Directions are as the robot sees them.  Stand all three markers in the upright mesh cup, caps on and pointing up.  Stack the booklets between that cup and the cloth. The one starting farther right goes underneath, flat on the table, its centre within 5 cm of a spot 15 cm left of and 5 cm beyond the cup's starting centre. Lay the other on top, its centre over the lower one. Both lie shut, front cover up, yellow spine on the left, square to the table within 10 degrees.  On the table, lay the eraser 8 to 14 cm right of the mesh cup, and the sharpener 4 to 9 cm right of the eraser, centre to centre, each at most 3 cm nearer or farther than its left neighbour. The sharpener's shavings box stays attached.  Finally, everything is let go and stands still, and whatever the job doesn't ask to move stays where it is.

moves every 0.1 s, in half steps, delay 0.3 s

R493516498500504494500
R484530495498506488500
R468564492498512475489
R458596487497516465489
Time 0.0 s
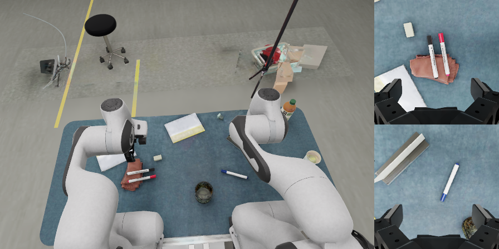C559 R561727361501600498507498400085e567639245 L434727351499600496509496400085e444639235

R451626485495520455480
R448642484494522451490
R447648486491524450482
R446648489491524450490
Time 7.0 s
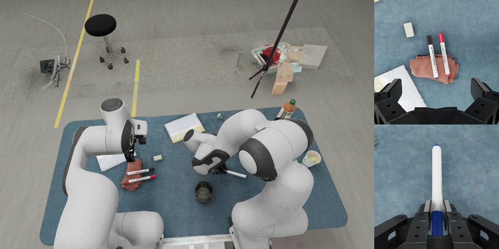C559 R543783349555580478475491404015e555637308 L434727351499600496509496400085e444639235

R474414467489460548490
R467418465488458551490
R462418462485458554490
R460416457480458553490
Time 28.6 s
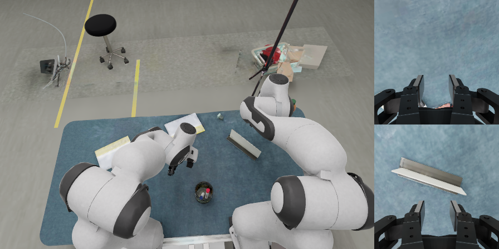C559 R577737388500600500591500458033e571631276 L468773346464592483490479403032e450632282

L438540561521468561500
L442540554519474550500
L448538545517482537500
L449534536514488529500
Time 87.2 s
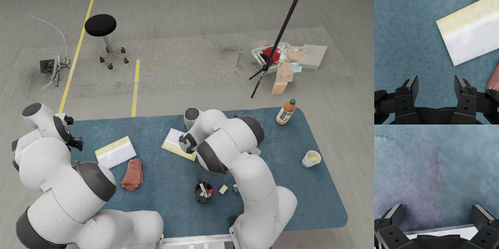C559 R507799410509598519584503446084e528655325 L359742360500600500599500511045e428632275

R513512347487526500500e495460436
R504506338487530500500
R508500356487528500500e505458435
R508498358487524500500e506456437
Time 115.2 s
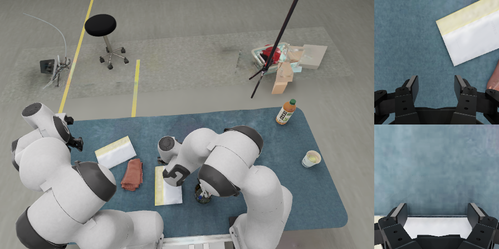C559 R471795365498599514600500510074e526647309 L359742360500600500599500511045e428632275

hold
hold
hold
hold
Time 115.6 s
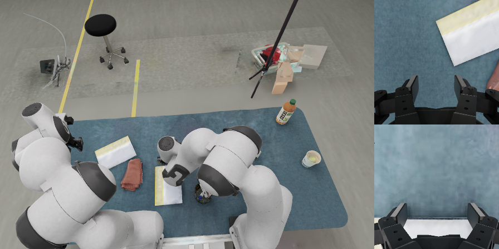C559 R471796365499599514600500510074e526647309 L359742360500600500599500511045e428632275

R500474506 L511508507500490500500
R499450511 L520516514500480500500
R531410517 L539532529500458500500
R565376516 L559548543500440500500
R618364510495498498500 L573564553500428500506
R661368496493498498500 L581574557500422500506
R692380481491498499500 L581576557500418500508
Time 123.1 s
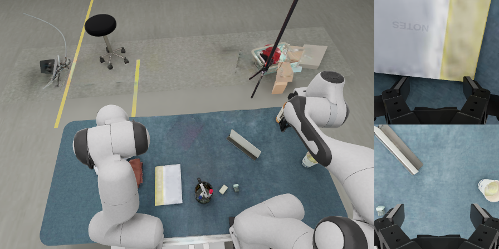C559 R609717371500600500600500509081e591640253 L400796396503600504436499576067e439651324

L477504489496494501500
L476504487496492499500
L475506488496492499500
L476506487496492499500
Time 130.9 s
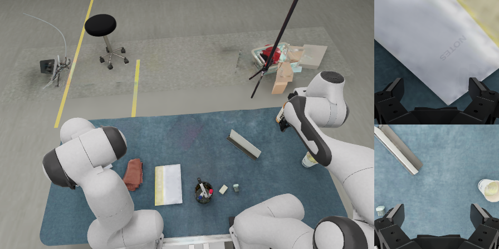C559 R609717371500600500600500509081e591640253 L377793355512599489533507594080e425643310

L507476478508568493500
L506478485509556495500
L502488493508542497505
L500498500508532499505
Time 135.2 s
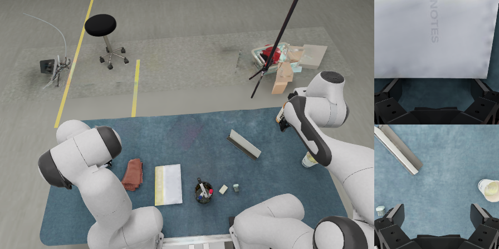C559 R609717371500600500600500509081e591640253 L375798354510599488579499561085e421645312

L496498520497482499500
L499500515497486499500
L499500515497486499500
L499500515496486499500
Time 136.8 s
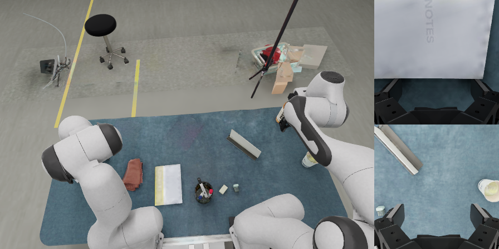C559 R609717371500600500600500509081e591640253 L371798363513599490565499576085e420648317

L493496515497482499500
L491496516497482499500
L491496516496482499500
L492496513495486498500
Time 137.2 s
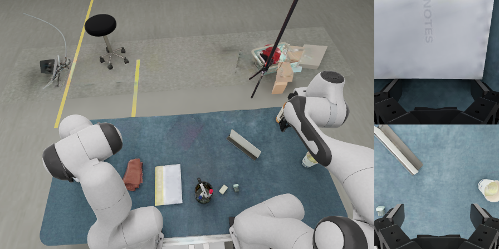C559 R609717371500600500600500509081e591640253 L370798366513599491562499579085e420649318

L491496511495486498500
L489496512497484499500
L486496513497484499500
L486496513496482499500
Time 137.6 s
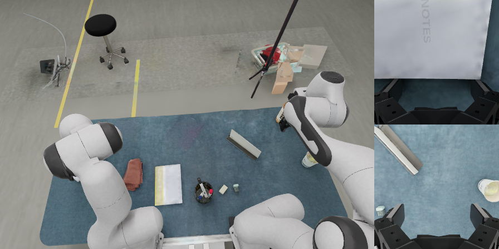C559 R609717371500600500600500509081e591640253 L369798368514599491558499582085e419650319

L484494514496482499500
L486494509496484499500
L484494508497486499500
L484494508497484499500
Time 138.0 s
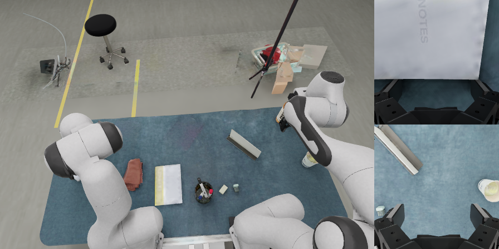C559 R609717371500600500600500509081e591640253 L368798370514599492553499585085e419651320

L482494508496484499500
L480494511495482498500
L479496512495482498500
L481496506496484499500
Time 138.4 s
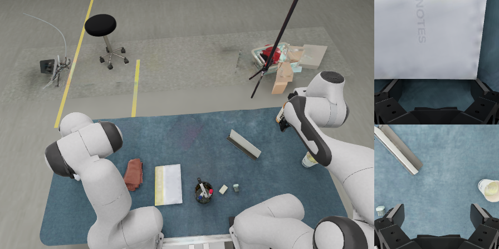C559 R609717371500600500600500509081e591640253 L367798372515599493550499587085e418652321

L484496501496488499500
L487494498496492499500
L488494496497492499500
L488494496497494499500
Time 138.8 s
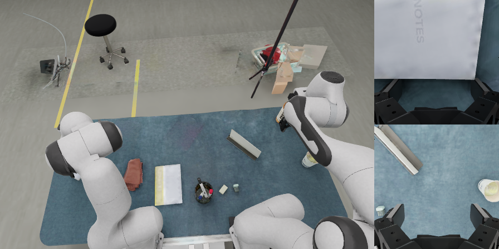C559 R609717371500600500600500509081e591640253 L366798374516599493545499589085e418653322

L488494496498494501500
L490496497496494501500
L494496496
L499496496
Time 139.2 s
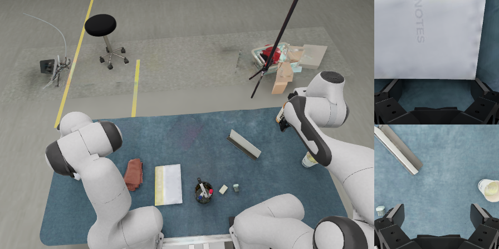C559 R609717371500600500600500509081e591640253 L365798374516599493544499590085e418654322

hold
hold
hold
hold
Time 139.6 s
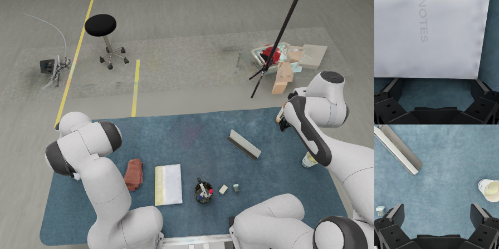C559 R609717371500600500600500509081e591640253 L364798374516598493541500591085e417654322

hold
hold
hold
hold
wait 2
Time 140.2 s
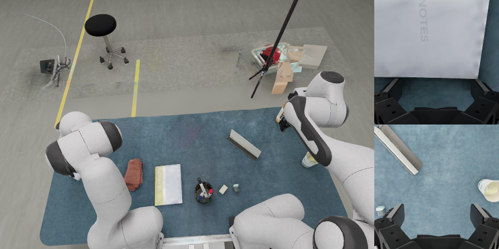C559 R609717371500600500600500509081e591640253 L364798374516598492542501591085e418654322

hold
L507482496
L511466494
L516434492501500497473
L521402493503500497473
L523388492504500499460
L522384490504500499466
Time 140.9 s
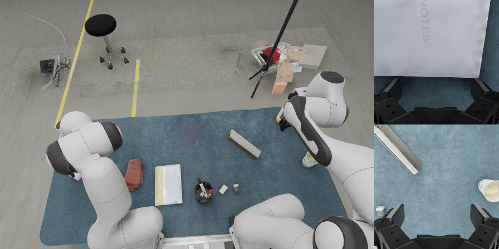C559 R609717371500600500600500509081e591640253 L364796374515598491542502591083e419652321

L521416488506500498478
L520450489506500498492
L517478488
L515494488
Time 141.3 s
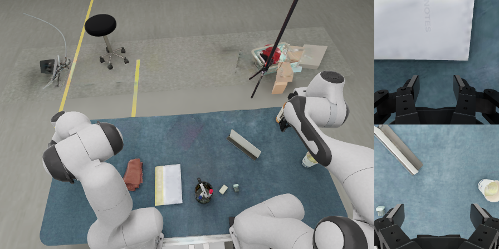C559 R609717371500600500600500509081e591640253 L365782374515598491543502590035e421647315

L512498492
L509496497
L506492498
L504492501
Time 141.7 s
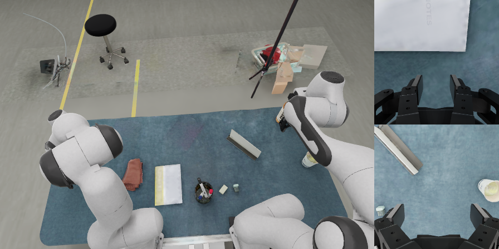C559 R609717371500600500600500509081e591640253 L366780373516598491542501591035e422644312

L503492501
L501496502
L500498500
hold
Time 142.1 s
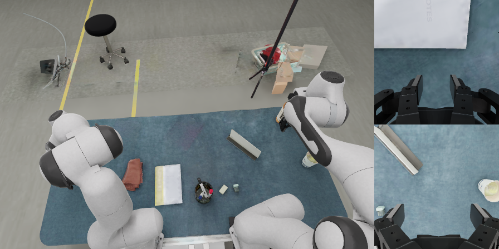C559 R609717371500600500600500509081e591640253 L367779372516598492542500591035e423644311

hold
hold
hold
hold
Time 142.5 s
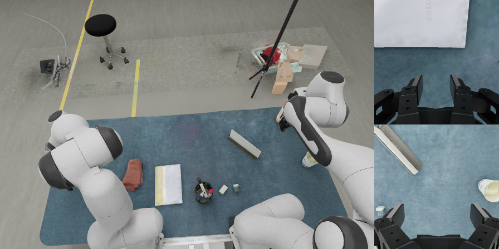C559 R609717371500600500600500509081e591640253 L367779372516598493542500591035e423643310

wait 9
Le498502505
L495504498496502501500e497502503
L493506492495504504500e496502501
L488506485493506504500e494502500
L485508480492508507500e490502497
L480510473491508510500e487500494
L478512467489510512500e487500492
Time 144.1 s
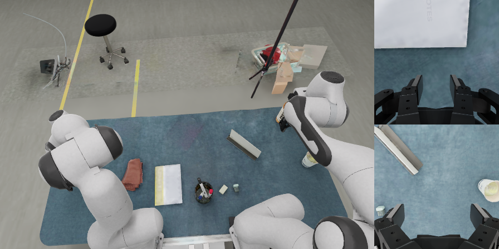C559 R609717371500600500600500509081e591640253 L367779372514599491546502589035e423643310

L477510463487512513500e486498490
L476508462486516515500e485496486
L474506462487518517500e485496482
L473504463487520519500e485494480
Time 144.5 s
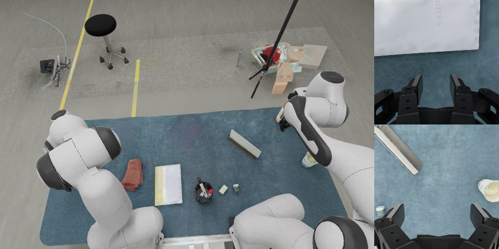C559 R609717371500600500600500509081e591640253 L363780367507598484552510585035e421643309

L473500463489524518500e487492475
L471496465490526520500e488490472
L472490467491528522500e489488468
L473486469493530522500e490486465
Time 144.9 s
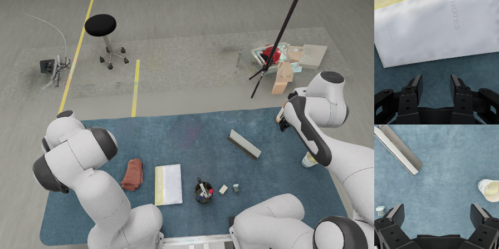C559 R609717371500600500600500509081e591640253 L358782363494597476562522575035e419644308

L474482473493532523500e493484462
L475480477495534523500e495484461
L476478481495534523500e495484461
L478478486497536522500e497484461
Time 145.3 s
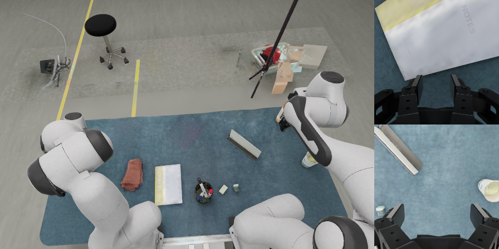C559 R609717371500600500600500509081e591640253 L352782359478594473572535561035e416643306

L482476489498538524500e500484462
L485476494500540523500e502484461
L490476497501540523500e504484463
L495474498501540521500e504484463
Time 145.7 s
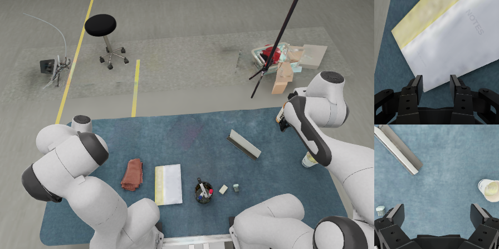C559 R609717371500600500600500509081e591640253 L347780359460589477578546542035e414642302

L497474499501540521500e507484464
L500474500500542519500e509484463
L504474501502542518500e512484466
L508474499501540516500e512484466
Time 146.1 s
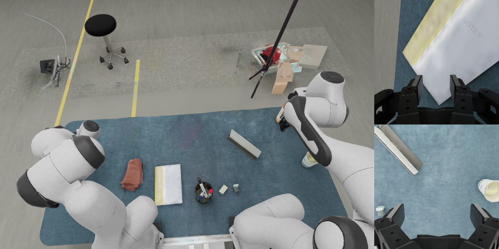C559 R609717371500600500600500509081e591640253 L346778361446583489580555522035e413641298

L509476497501538516500e514484468
L511476496501536515500e515484470
L513478495501536515500e518486473
L515478495500534513500e519486475
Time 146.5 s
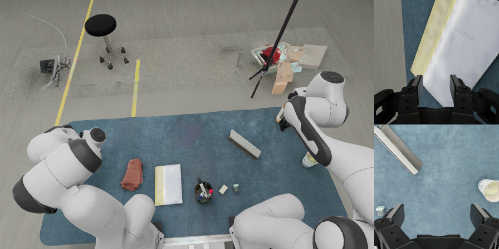C559 R609717371500600500600500509081e591640253 L347777364438579504579562502035e412640295

L516480492500532513500e519486476
L516480490500530513500e519486476
L513480489501526510500e520486478
L513482487501522510500e521488480
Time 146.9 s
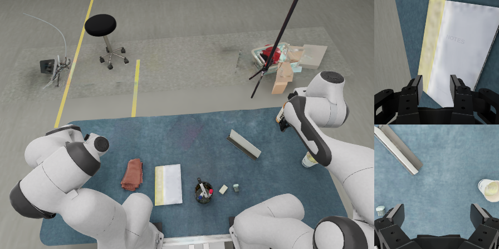C559 R609717371500600500600500509081e591640253 L350776365436575517574566485035e413639292

L511482488501520508500e522488484
L508484487501516508500e521488487
L506484487500512506500e521490488
L502484489500508506500e520490489
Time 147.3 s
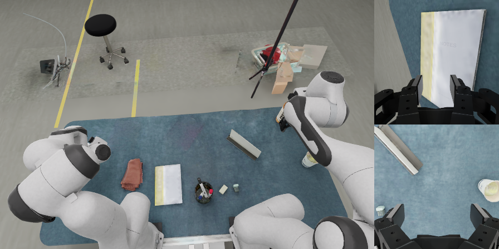C559 R609717371500600500600500509081e591640253 L353775366437573527568568473035e413638290

L499482490502504506500e520490491
L497482491e518492492
L494482489504496505500
L492484490503496503500
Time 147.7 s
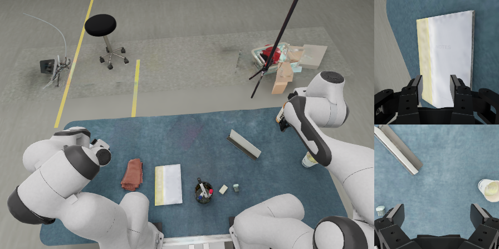C559 R609717371500600500600500509081e591640253 L355776365438572531564569467035e413638289

L492484488503496503500
L492484488503496503500
L494486489503496503500
L497488492
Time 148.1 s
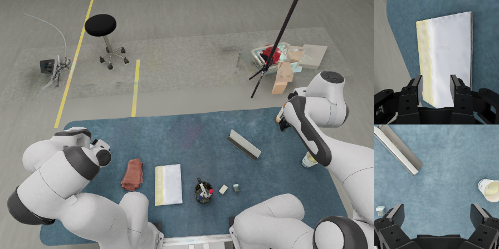C559 R609717371500600500600500509081e591640253 L355775365438572532564569466035e414638289

L499492498
hold
hold
L501504502
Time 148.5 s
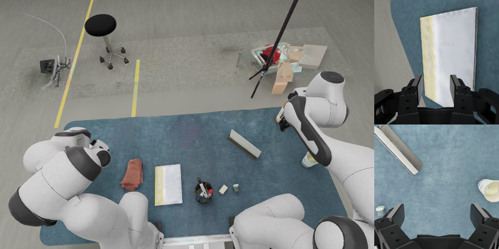C559 R609717371500600500600500509081e591640253 L354773364437571531564571468035e415637288

L501506502
L501506502
L499504503
L499504503
L499504503
L499504503
L499504503
L499504503
L499504503
L499504503
L499504503
L499504503
L499504503
L499504503
L499504503
L499502503
L497500503
L496500501
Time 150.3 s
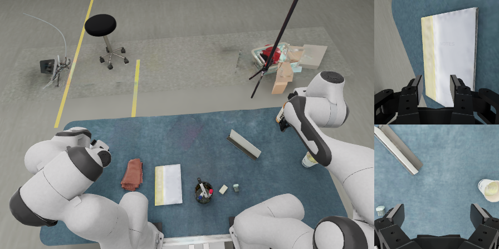C559 R609717371500600500600500509081e591640253 L354773364437571532564571468035e416637288

L492520503
L489542504
L487556505
L487566506
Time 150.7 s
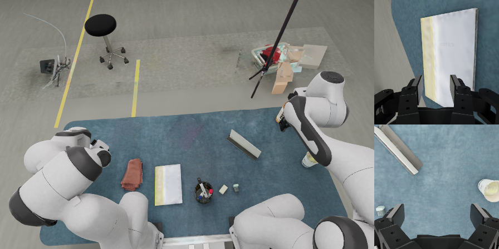C559 R609717371500600500600500509081e591640253 L354774364437571532564570469035e414638289

L490560508
L490548508
L492528507
L493512504
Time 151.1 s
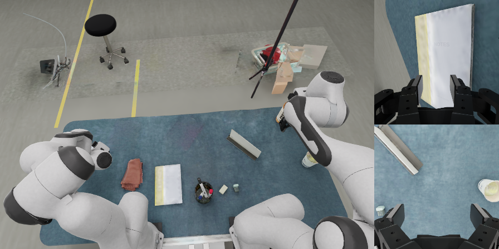C559 R609717371500600500600500509081e591640253 L353781364437571531564570468035e408640290

L495500504
L496494501
L496492501
L496492501
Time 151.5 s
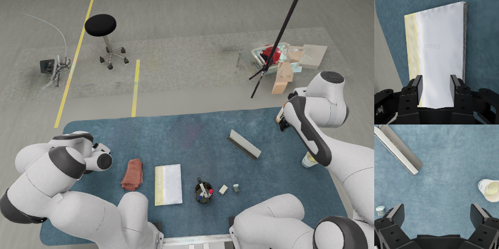C559 R609717371500600500600500509081e591640253 L352786365438572531565569468035e402644291

L498494501
L497494499
L500494500
L502494499
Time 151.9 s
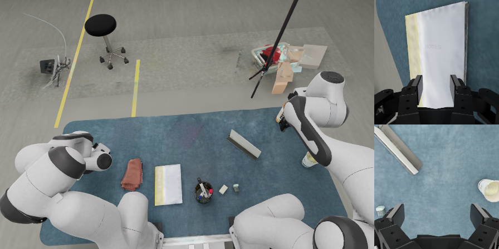C559 R609717371500600500600500509081e591640253 L352785365438572531564570468035e402644291

L502494499
L501494497
L499494496
L499494496
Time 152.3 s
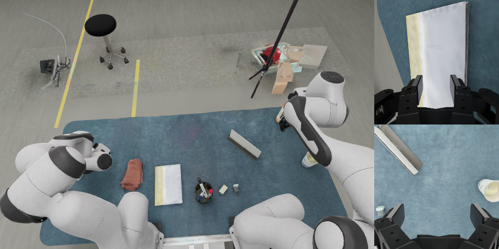C559 R609717371500600500600500509081e591640253 L352785365437571532564570469035e402644291

L499494496
L501496497
L501498497
L503500497
L505500496
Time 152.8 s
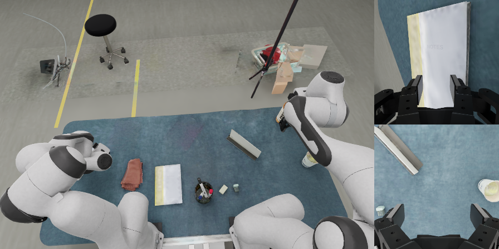C559 R609717371500600500600500509081e591640253 L351785366437571532564571469035e402643291

L505502496
L507508496
L509516495500498500500
L509522495
L507526496
L508532497
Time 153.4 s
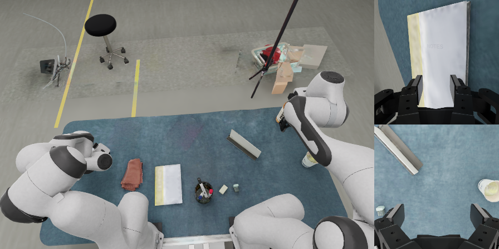C559 R609717371500600500600500509081e591640253 L352785365437571531564570469035e403643291

L508536497500498500500
L504536501
L507538502
L507538502
